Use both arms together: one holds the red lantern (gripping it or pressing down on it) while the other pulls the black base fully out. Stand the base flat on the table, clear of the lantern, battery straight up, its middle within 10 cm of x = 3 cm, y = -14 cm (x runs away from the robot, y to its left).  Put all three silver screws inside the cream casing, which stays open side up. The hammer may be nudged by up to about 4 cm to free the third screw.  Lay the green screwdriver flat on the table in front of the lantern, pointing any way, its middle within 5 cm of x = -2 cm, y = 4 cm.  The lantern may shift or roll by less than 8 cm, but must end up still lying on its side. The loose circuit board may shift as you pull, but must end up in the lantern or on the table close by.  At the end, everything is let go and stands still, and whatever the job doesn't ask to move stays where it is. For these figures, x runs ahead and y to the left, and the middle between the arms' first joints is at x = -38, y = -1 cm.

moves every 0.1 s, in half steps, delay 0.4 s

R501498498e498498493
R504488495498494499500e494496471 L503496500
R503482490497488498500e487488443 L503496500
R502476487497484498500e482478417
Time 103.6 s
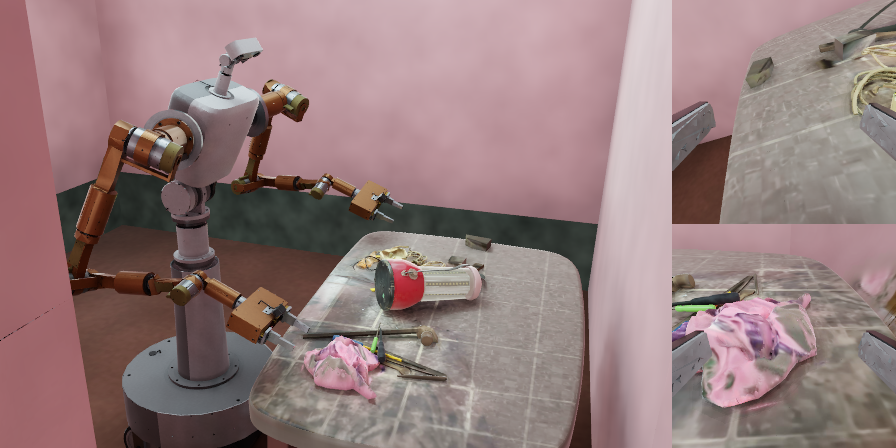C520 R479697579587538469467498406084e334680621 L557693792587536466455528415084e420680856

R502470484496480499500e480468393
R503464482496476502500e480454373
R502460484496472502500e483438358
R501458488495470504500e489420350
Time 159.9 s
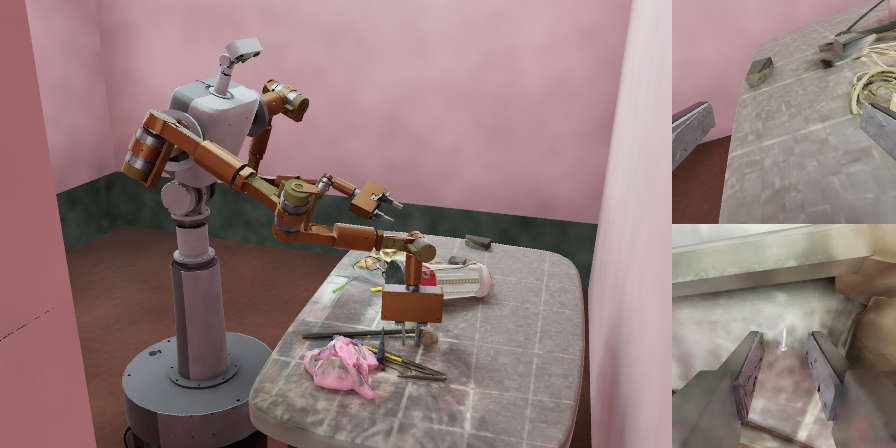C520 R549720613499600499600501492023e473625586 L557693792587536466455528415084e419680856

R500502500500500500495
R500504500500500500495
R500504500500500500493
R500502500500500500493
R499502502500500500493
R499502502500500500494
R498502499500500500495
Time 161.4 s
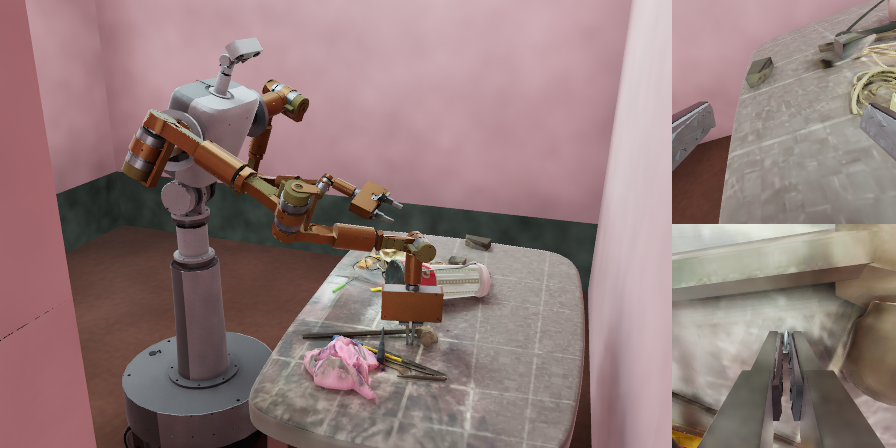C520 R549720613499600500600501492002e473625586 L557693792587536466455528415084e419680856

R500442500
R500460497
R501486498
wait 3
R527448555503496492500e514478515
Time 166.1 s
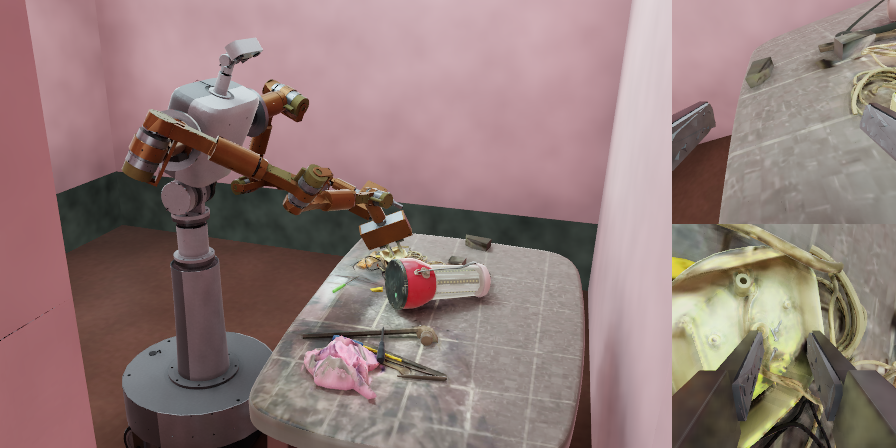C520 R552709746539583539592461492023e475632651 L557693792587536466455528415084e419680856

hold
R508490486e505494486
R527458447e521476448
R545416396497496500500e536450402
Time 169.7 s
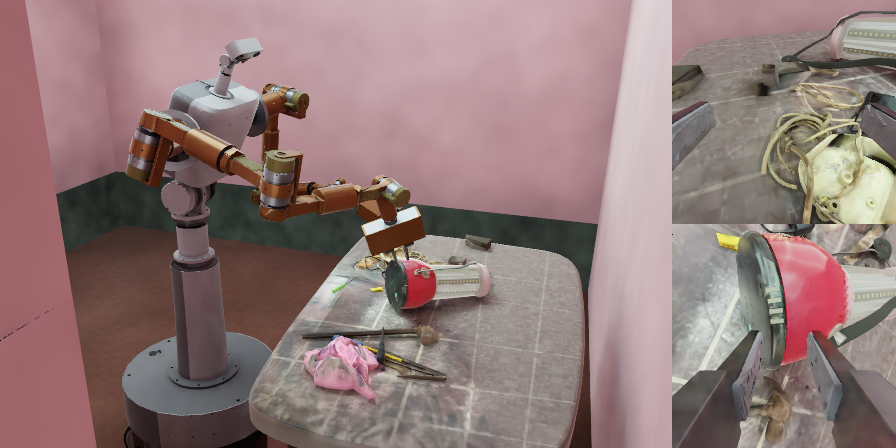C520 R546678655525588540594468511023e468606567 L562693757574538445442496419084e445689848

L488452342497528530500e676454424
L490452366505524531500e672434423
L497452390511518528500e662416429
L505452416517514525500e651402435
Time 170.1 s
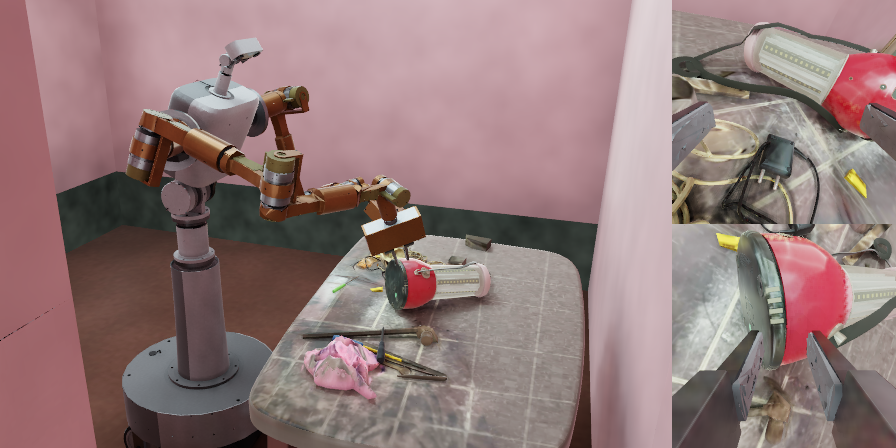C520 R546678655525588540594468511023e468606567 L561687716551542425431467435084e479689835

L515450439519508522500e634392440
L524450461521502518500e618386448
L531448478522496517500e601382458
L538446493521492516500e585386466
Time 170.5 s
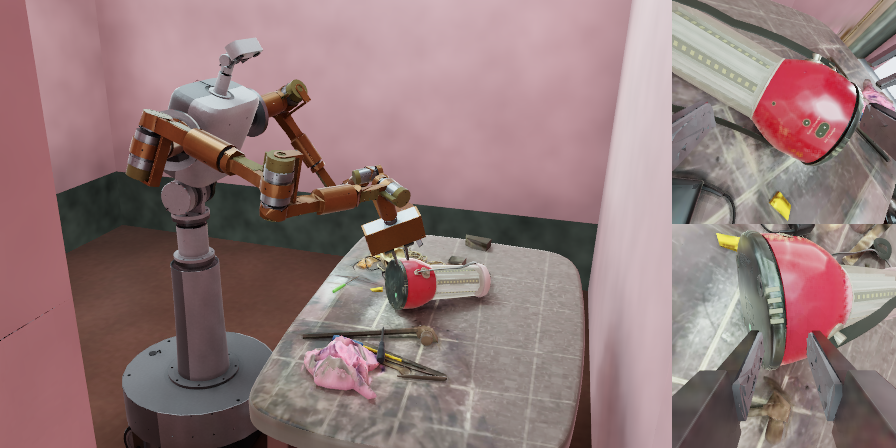C520 R546678655525588540594468511023e468606567 L558679690527555421431454445084e513675819

L538446503519490512500e566394474
L536448509516490509500e552408481
L530454510512492507500e538424486
L523466509509492504500e526444492
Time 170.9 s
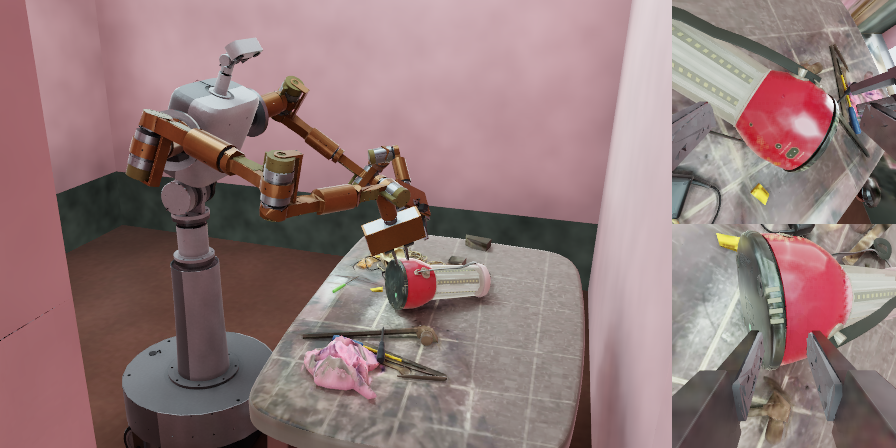C520 R546678655525588540594468511023e468606567 L561671682517569429437453439084e535655810

L512480507505494504500e515468496
L505492504e506488499
hold
hold
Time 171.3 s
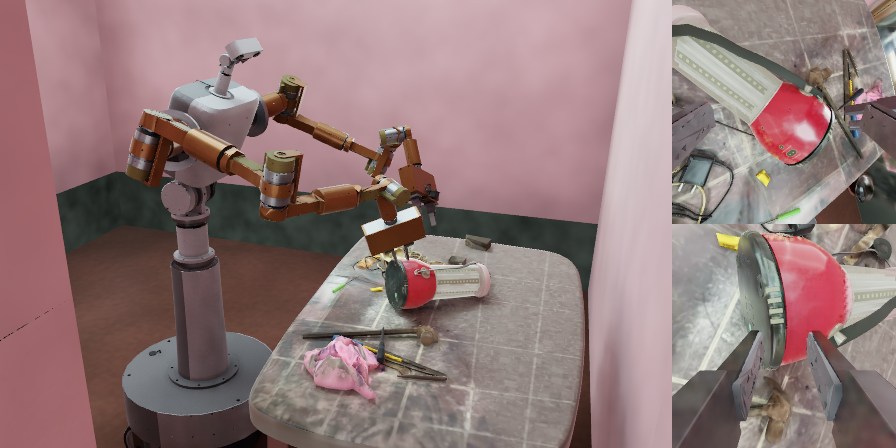C520 R546678655525588540594468511023e468606567 L568661684516578439445456429084e547636805

hold
hold
L502510497502496504500e500498493
L506530489508486516500e497494473
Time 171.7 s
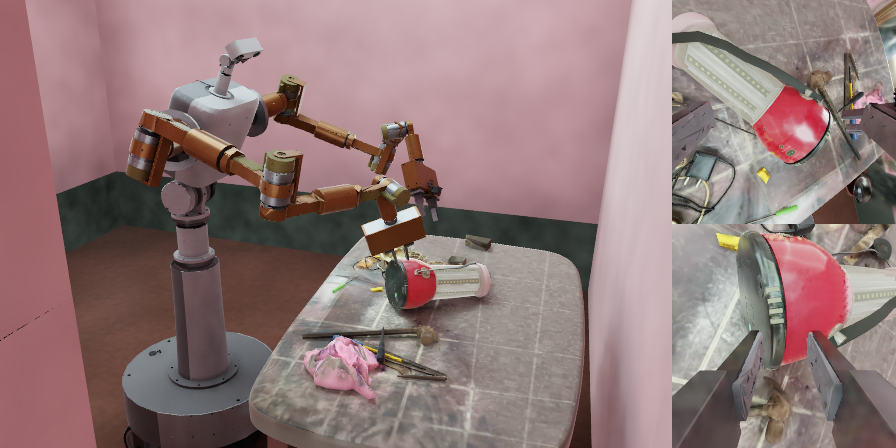C520 R546678655525588540594468511023e468606567 L570658684516579441447457427084e548632805

L507554480513472530500e495486449
L505570474517460538500e491480431
L506576475522450541500e486474418
L504568478525446541500e483470412
L500556483523446537500e479468414
L500542487520450530500e479472427
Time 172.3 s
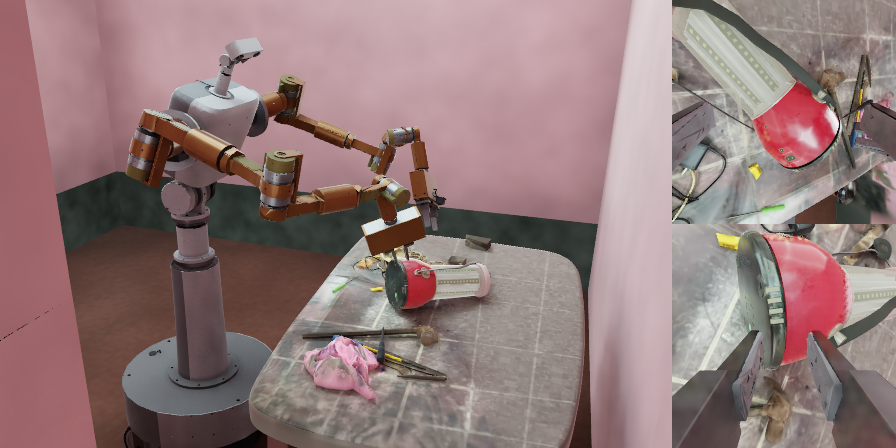C520 R546678655525588540594468511023e468606567 L571665683513584448462456419084e548630800

L499528492516460522500e482476444
L498512493509476512500e488486466
L500504497503492502500e496496489
hold
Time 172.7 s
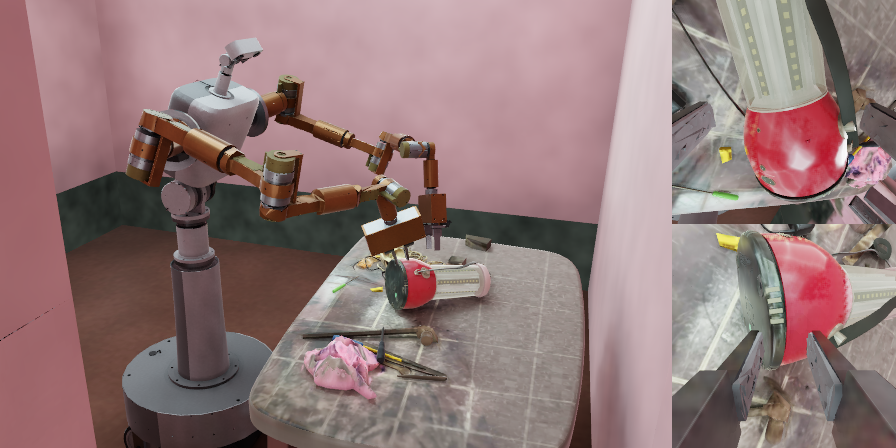C520 R546678655525588540594468511023e468606567 L573682679502595469516469406084e544624782

hold
hold
hold
R498516506500496500500 L506514495500500500460
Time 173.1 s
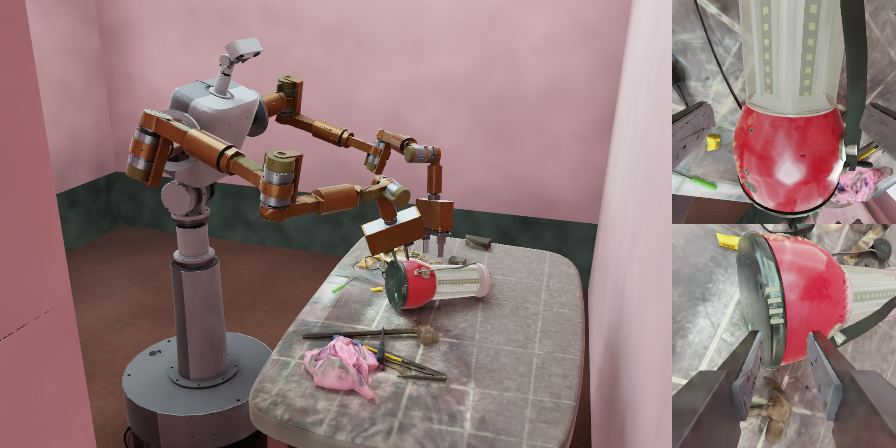C520 R546678655525588540594468511023e468606567 L572684678499597474532476408084e542621774

R498526509 L512526494501500498460
R499526512499498502500 L510528493501502498465
R498518506 L506518495500502500481
R498512506 L502516497500500500493
R499512504 L501516496
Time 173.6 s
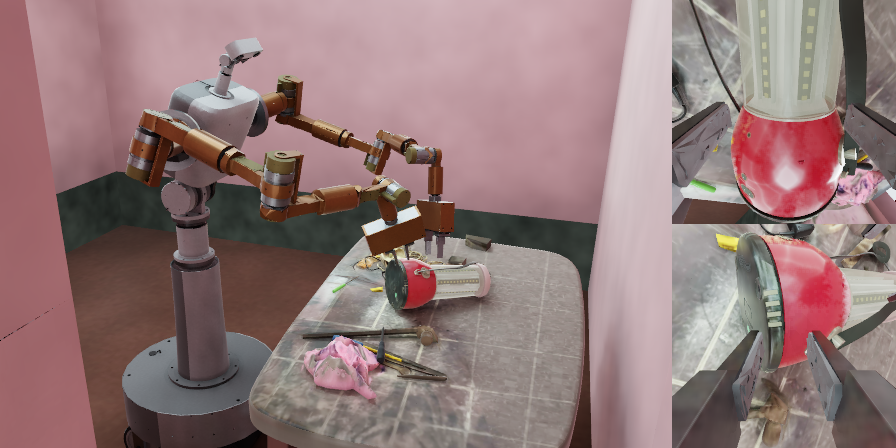C520 R547679656525588541594467513023e468607568 L573686678499597474532476408056e541621773

R498512503 L501514496
R498510503 L500512497
R498510503 L500510497
R498510503 L500510497
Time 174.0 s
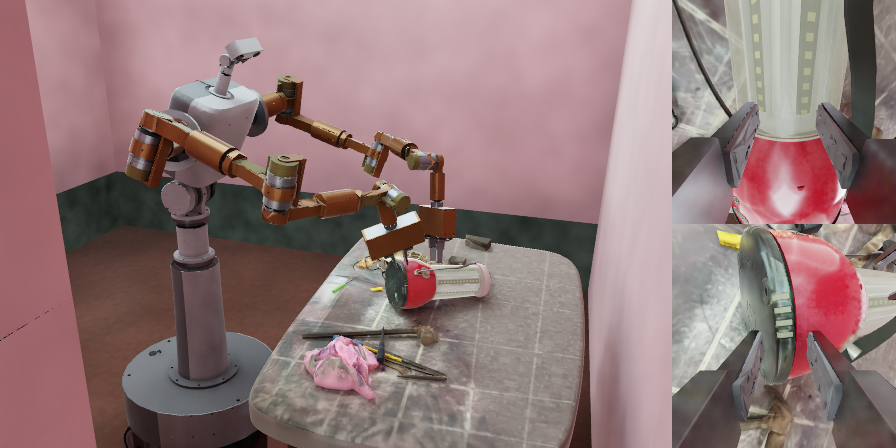C520 R546683657524588541594468514023e468609569 L575689677500597475531476408031e540622771

R498508503 L500510497
R499506502 L500508497
R500504500 L501504498
hold
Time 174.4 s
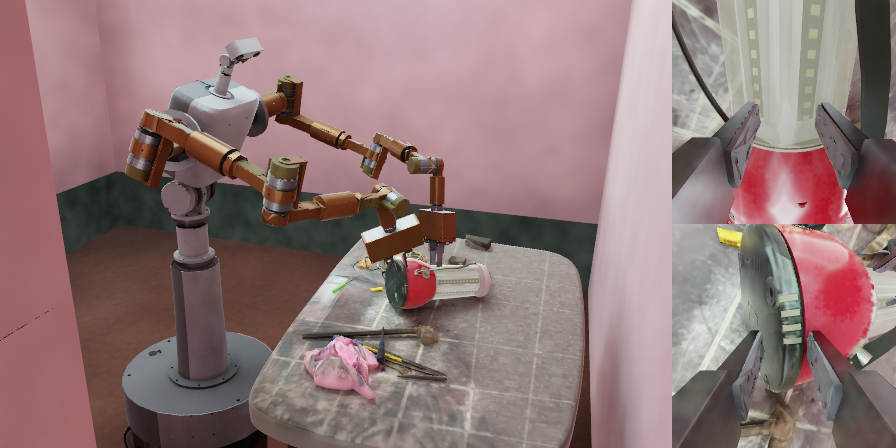C520 R546685658524588541594468514023e468610570 L575692676500597475531476408031e539623770

hold
hold
hold
R500502500500500500485
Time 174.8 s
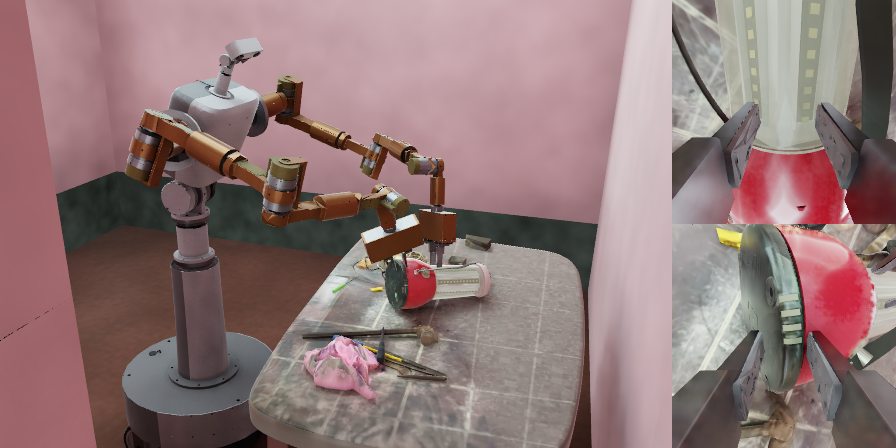C520 R546685658524588541594468514023e468610570 L575692676500597475531476408031e538623769

R500500500500500500485
R497502500500498500494
R497502500500498500494
R496502499500498500494 L501502498
R494504498 L504502501
R488504496 L504502501
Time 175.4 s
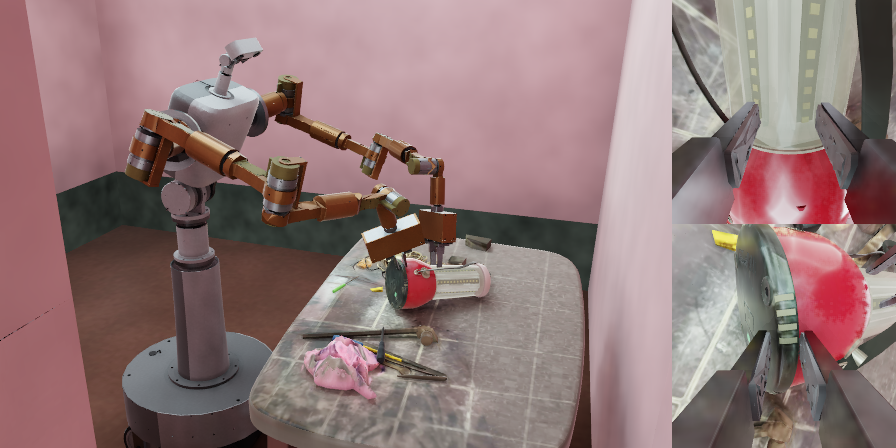C520 R547685659525587541594467512015e468610570 L575692676500597475531476408031e538623769

R484504495 L504502501
R484502495 L504504501
R488502496
R486504495
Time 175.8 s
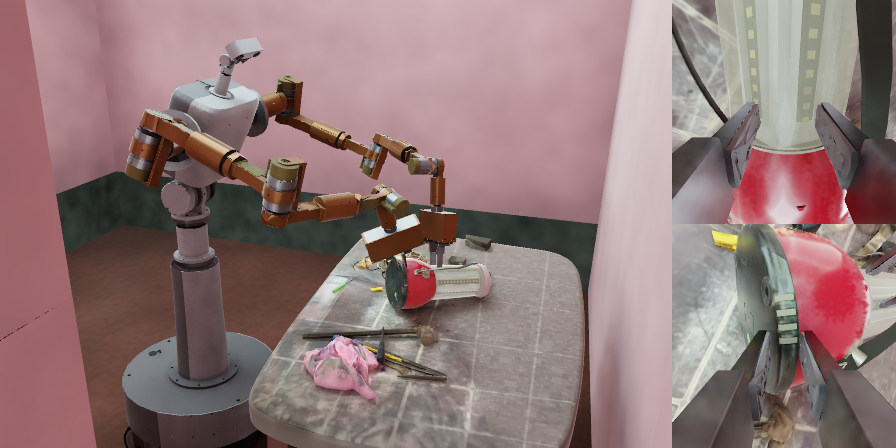C520 R546685659526587542594467512015e468610569 L575692676500597474531476408031e538623769

R488502496
R486502495
R488502496
R492502497
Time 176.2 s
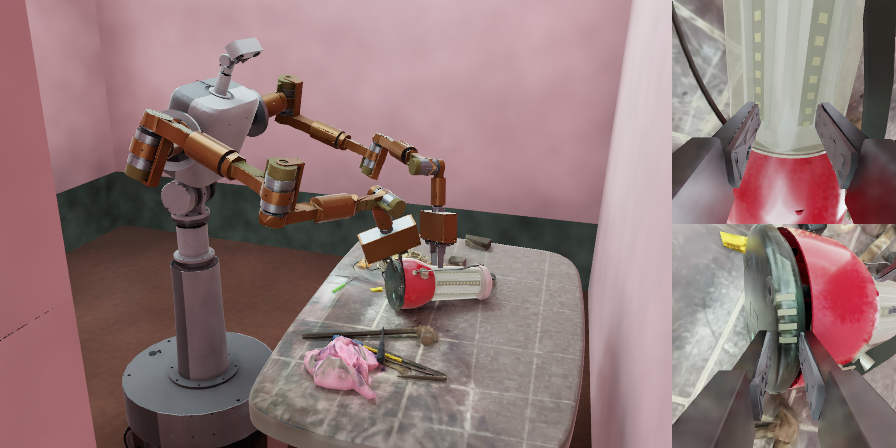C520 R544685658526587542593467513014e467610568 L575692675500596473531475408031e538623769

R495502496 L502502504
R496502499 L502502504
R496504499 L502502504
R498502499 L502502504
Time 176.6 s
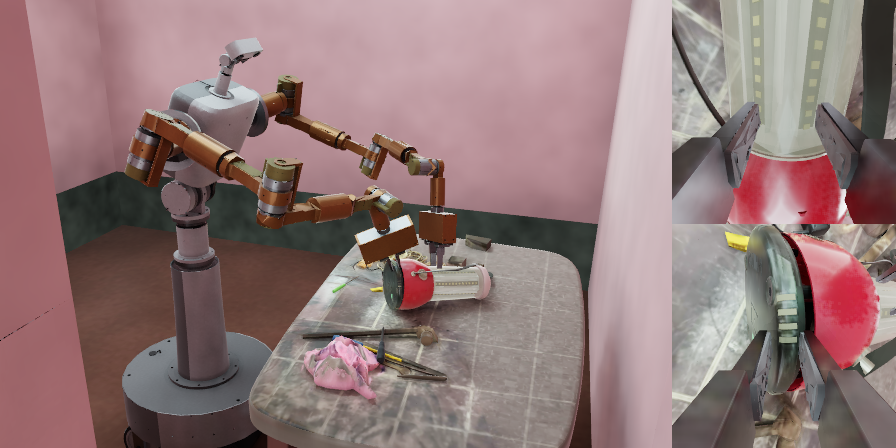C520 R542685658526587542593466513014e466610566 L575692674499596473530475408031e538623769

R498502499 L502502504
R496502499 L502502504
R497502498
L503502502
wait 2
L500502503
L502502504
R496502499496496512514 L502502504
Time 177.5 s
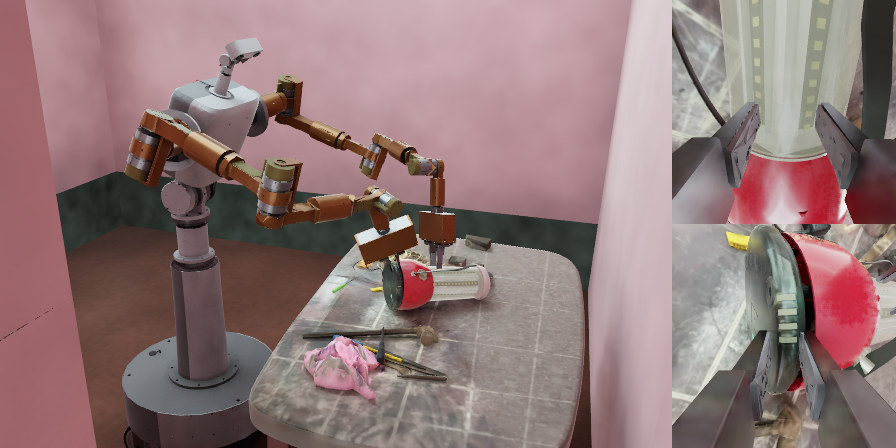C520 R542685658526587542593466513014e466610566 L574693674499596473530475408031e538623769

R496504499492494524505 L502502504
R496504502491494528500 L502502504
R498504503493494527500
R496506502494494528500
R498508503494494528500
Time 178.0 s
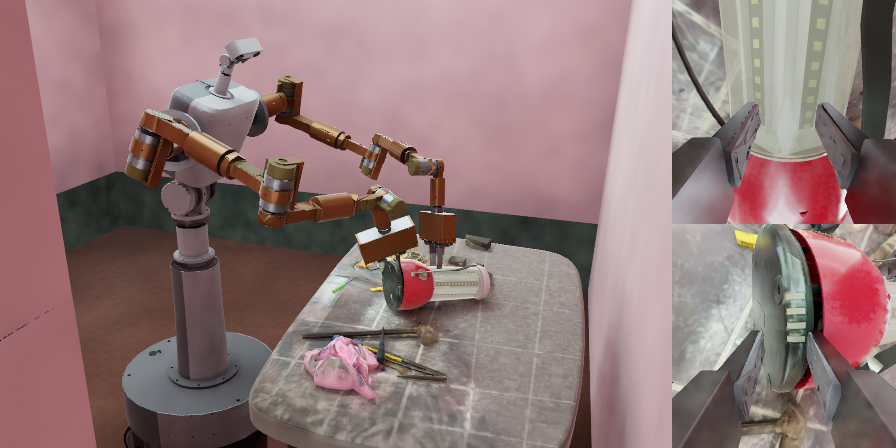C520 R541685657519589541595472516022e468609569 L575693674499596473530475408031e538623769

R498514503495496516500
R496522505
R496516502
R497506500
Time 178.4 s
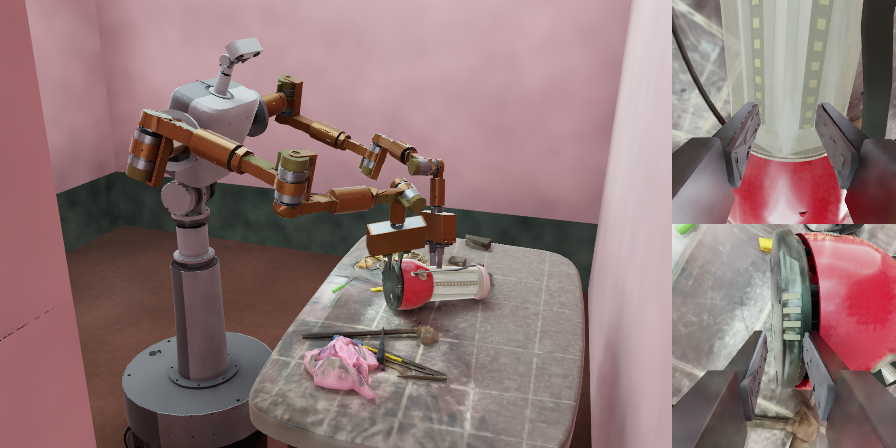C520 R541684657502593538597490520019e474608578 L574693674499596473530475408031e538623769

hold
hold
hold
hold
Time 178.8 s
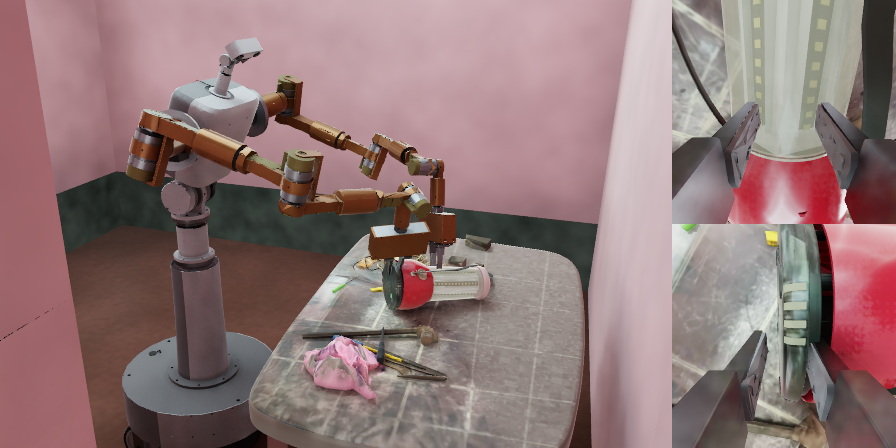C520 R541688658495593535598497521019e477609584 L575693674499596473530475408031e538623769

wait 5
R498502499500500500481
R498502499500500500481
R496502499499498502488
R496502499499498502488
R497502498500498500488
R497498498500498503490 L502504501
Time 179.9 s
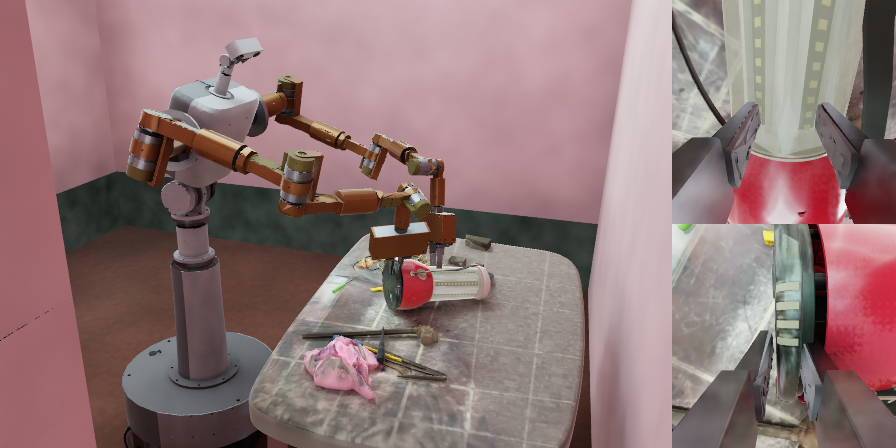C520 R542688658495593535598497521012e477610584 L574693674499596473530475408031e538623769

R494496498498496506490 L502508501
R494496498498496506490 L502506501
R494494498498494506490 L502504501
R493494500498494506490 L502504504
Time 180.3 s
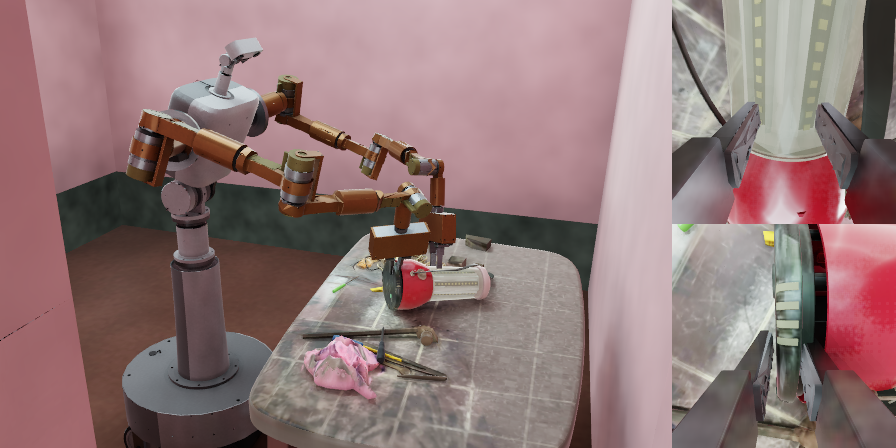C520 R541688658495593535598497520012e477610584 L574692674499596473530475408031e538623769

R493494500498494506490 L502504504
R492494497498494506490 L502502504
R493494500500494507490 L502502504
R496494499500498507490 L502504504
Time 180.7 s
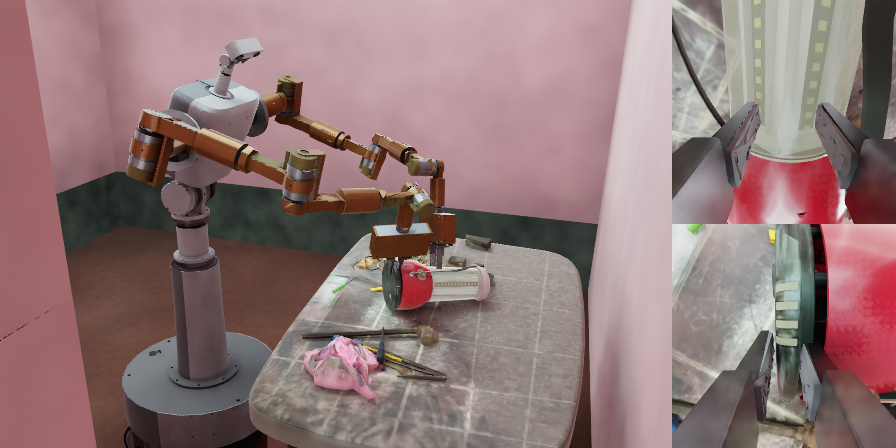C520 R541688657491594534598502521012e478609587 L574693673499596473530474408031e537623768

R497492500498498506490 L504504505
R497492500498498506490 L505502504
R498492503499498504490 L503502502
R494496501 L502504504
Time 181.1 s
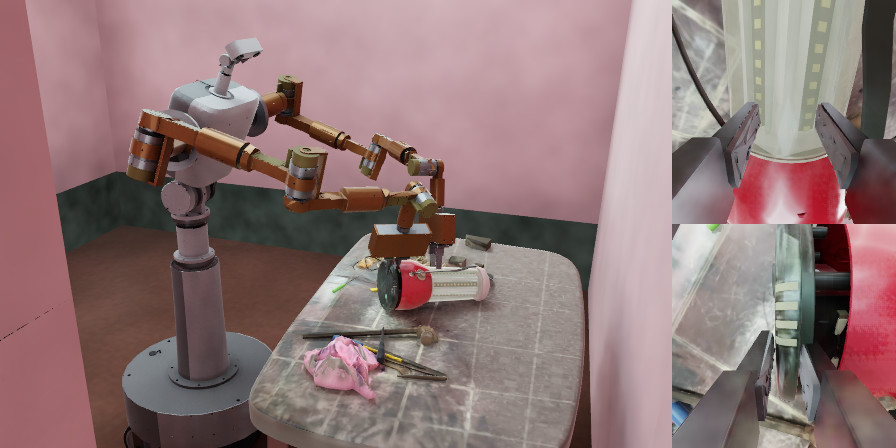C520 R539688656484593532596508525011e479609590 L574693673499596473530474408031e537623768

R491496498 L504504505
R493496502 L502502504
R494498498 L502502504
R491498498 L504502505
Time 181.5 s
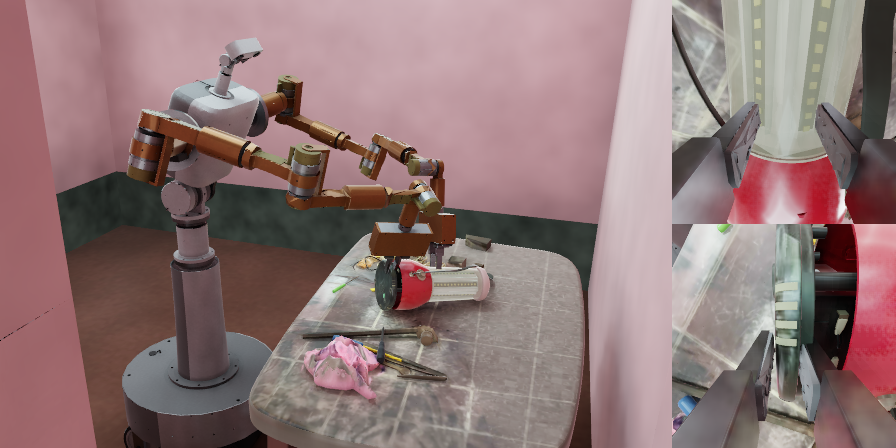C520 R538687656480593530596512526011e480608593 L574693673499596473530474408031e537623768

R493498500 L504504505
L502504504
L502502504
L503502502
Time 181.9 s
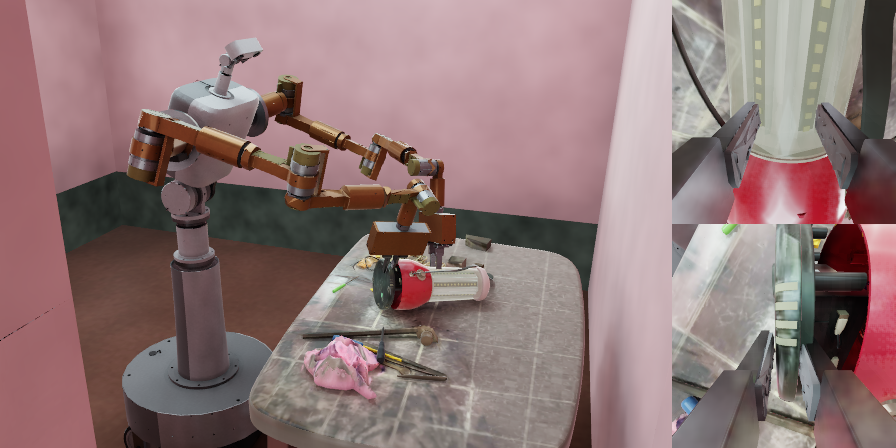C520 R536687656480593530596512526011e480608591 L574693673499596473530474408031e537623768

L503504502
L502504504
L504502505
L504502505
L502504504
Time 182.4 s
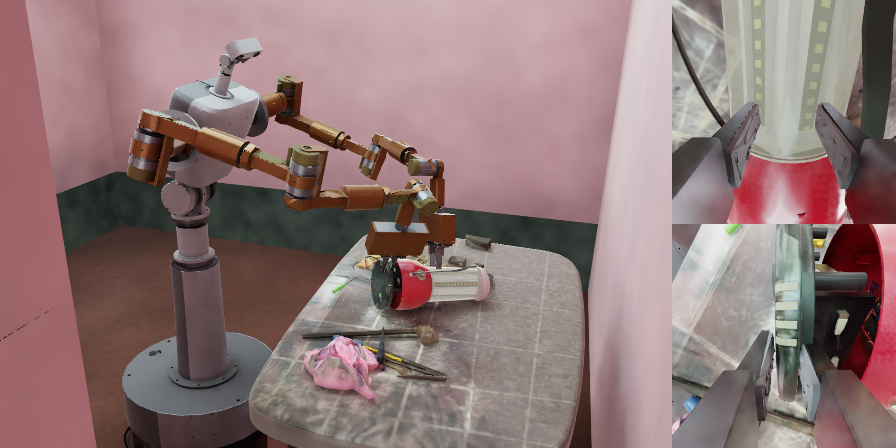C520 R535687656479593530596513527011e479608590 L574693673499596473530474408031e537623768

L502502504
L504502505
L502504504
L502504504
L504502505
R482504494 L502502504
R464506488 L502504504
R459502492498504486490 L504504505
R460498497495512474490 L502502504
R461496499494512468490 L503502502
R461500496492512467490 L503504502
R461502499493512465490 L502502504
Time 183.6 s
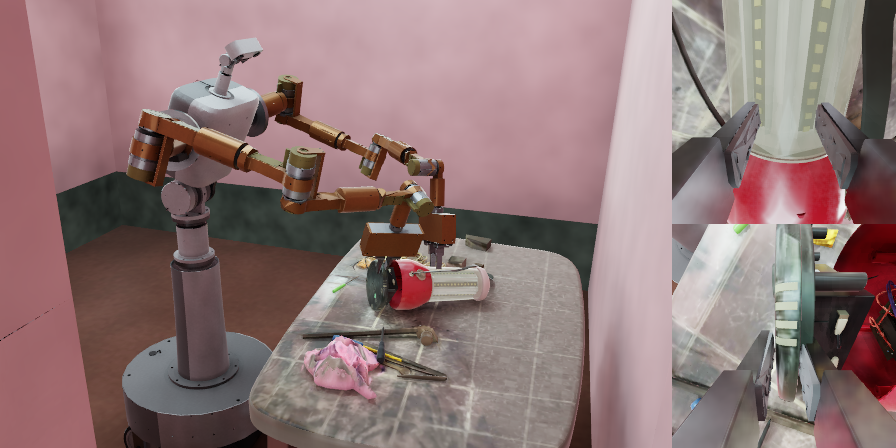C520 R532687655480593530596512527011e478608586 L574693673499596473530474408031e537623768

R463502500495510466490 L504502505
R463504503494510468490 L504504505
R463506503492512467490 L502504504
R462508504493512465490 L502502504
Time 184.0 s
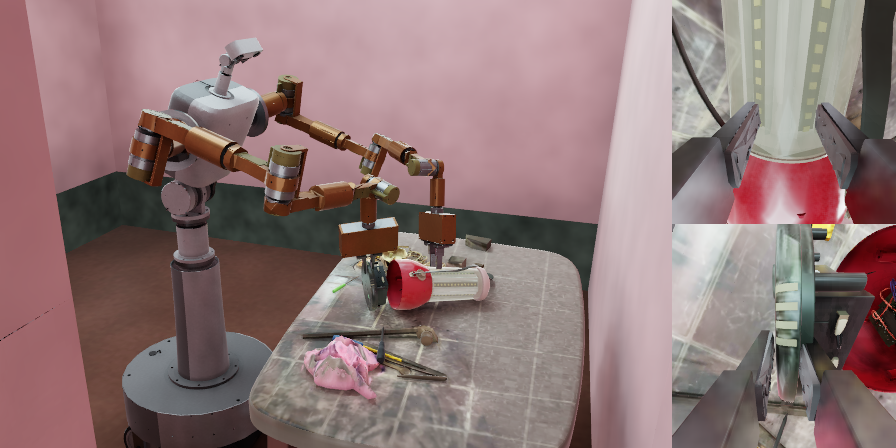C520 R523687655503596527598492518011e470604570 L574693673499596473530474408031e537623768

R464510505493510465490 L502502504
R465514507494510468490 L502504504
R465516507494512468490 L502504504
R464520508493512465490 L504502505
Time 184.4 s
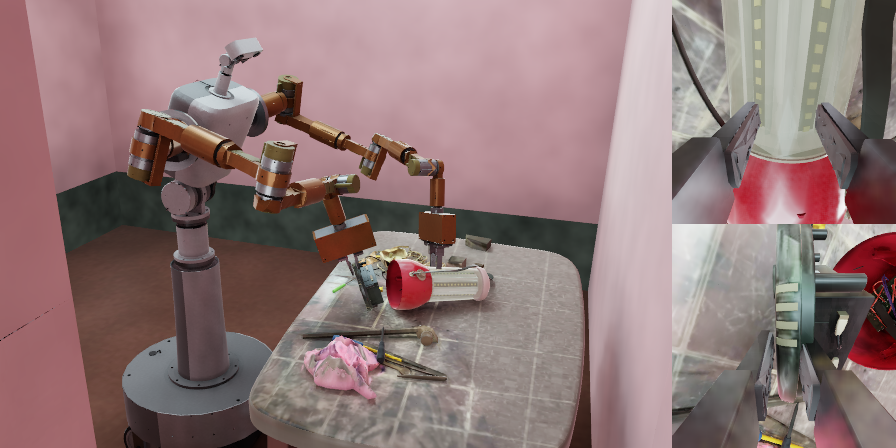C520 R514688656528594521595470509011e466601564 L574693673499596473530474408031e537623768

R463522510493510465490e522560551 L504502505
R464522511494510468490e522564561 L502504504
R466522512494510468490 L502504504
R470526510495512469490 L502502504
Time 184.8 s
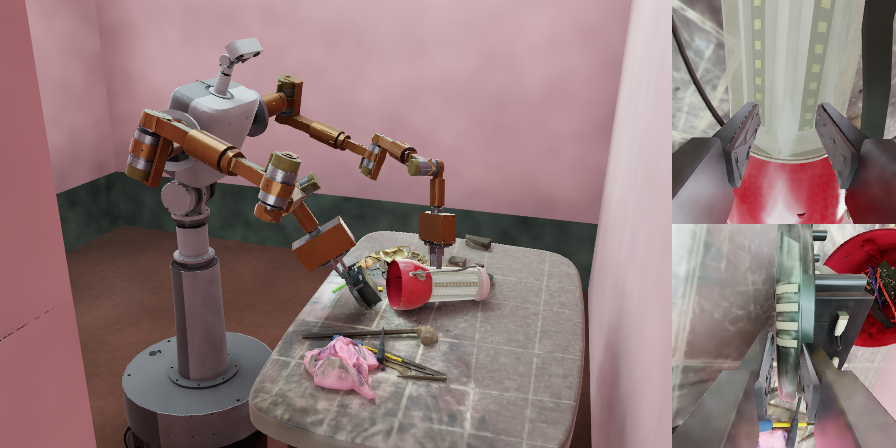C520 R506691656555583511583445501011e467609567 L574693673499596473530474408031e537623768

R474528511496508475490 L502502504
R480524507496506479490e505550556 L502504504
R488512506498504489490e510518540 L502504504
R492508507499504492490 L502502504
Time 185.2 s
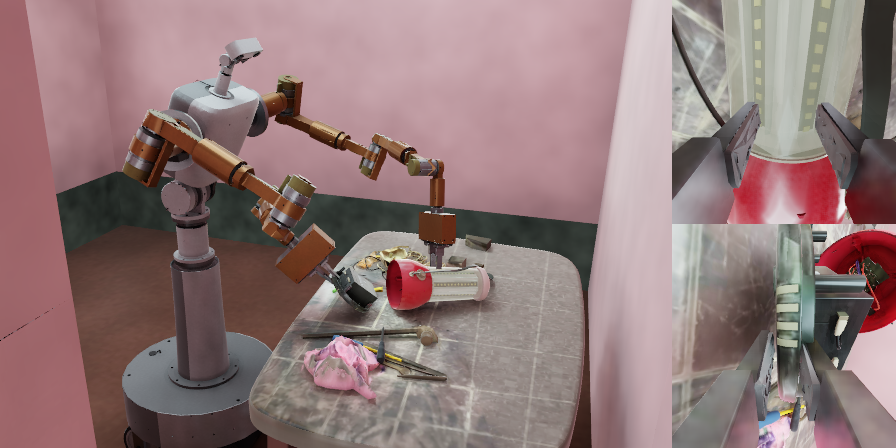C520 R499696658574568502568426498011e470623579 L574693673499596472530474408031e537623768

R495510504498504489490 L504502505
R492512504498504489490 L502504504
R492508504500504490490 L502504504
R493506502500502493490e507508528 L504502505
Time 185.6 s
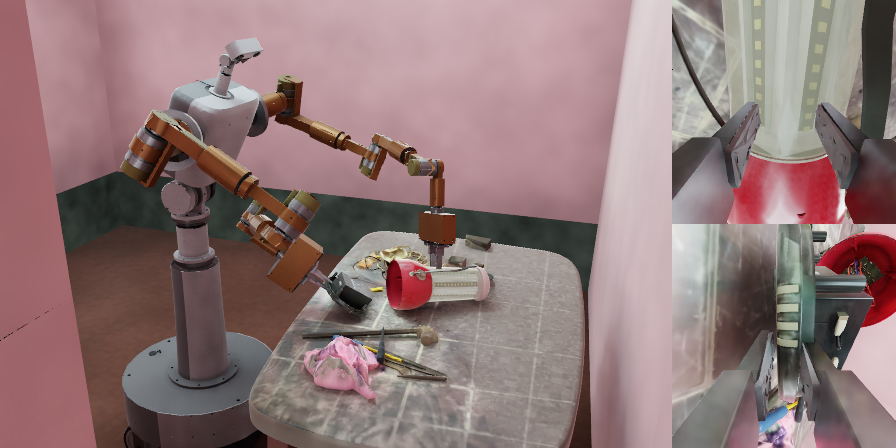C520 R495700659581559497559419497011e470633588 L574693673499596472530474408031e537623768

R496506502499502492490e510502530 L502502504
R498506503499502492490 L503504502
R495506504500502493490 L503502502
R496502502 L502502504
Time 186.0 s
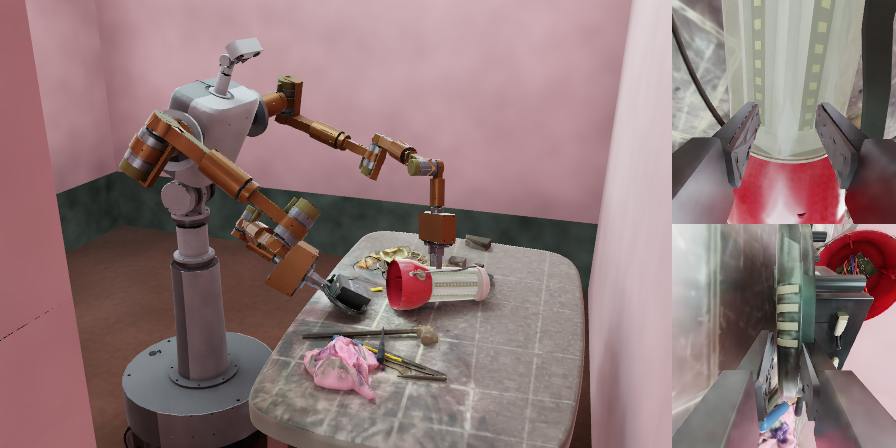C520 R494702660584553494553415497011e469638592 L574693673499596472530474408031e537623768

L504504505
L502502504
L502502504
L502504504
